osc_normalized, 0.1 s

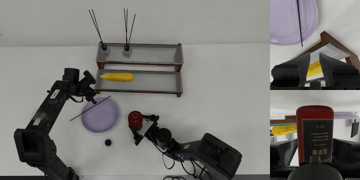R 265 7 66, 64 74 -19, -76 65 0, 69. L 415 217 91, 36 -36 -86, 76 65 5, 19. Camera -10 -7 906, 47 1 -88, -1 -100 -2

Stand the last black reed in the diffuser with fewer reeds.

[0.000, 0.000, 0.000, 0.000, 0.000, 0.000, 0.36, -0.066, 0.015, -0.053, 0.046, 0.058, -0.031, 0.60]
